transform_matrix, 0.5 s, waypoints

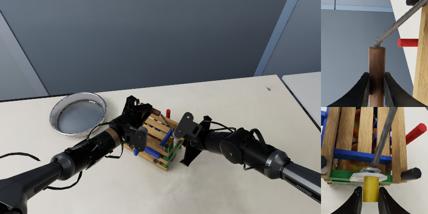R 352 -103 160, 52 39 -76, 78 -58 23, 16. L 427 5 232, 66 -72 -20, -16 12 -98, 17. Camera 0 7 746, 65 -7 -76, -10 -99 0
right matrix: 0.348 0.779 0.521 0.352 0.712 -0.582 0.394 -0.103 0.610 0.233 -0.757 0.160; gripper: 0.016
left matrix: -0.730 -0.165 0.663 0.427 -0.682 0.119 -0.722 0.005 0.040 -0.979 -0.199 0.232; gripper: 0.017

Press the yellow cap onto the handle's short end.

right matrix: 0.337 0.781 0.526 0.357 0.714 -0.576 0.398 -0.098 0.614 0.241 -0.751 0.161; gripper: 0.001
left matrix: -0.730 -0.165 0.663 0.427 -0.682 0.119 -0.722 0.004 0.040 -0.979 -0.199 0.232; gripper: 0.004
